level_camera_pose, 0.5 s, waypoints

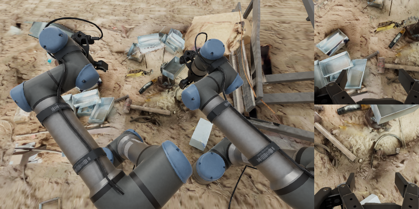R 170 661 546, -9 96 28, 83 -8 55, 72. L -284 571 554, 4 88 47, 100 -2 -6, 88. Camera 977, 1 84 54, 100 -1 0
R543665386491596528583492555072 L429643389504588547600498494088

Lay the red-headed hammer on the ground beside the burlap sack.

R509685391494599509545495589059
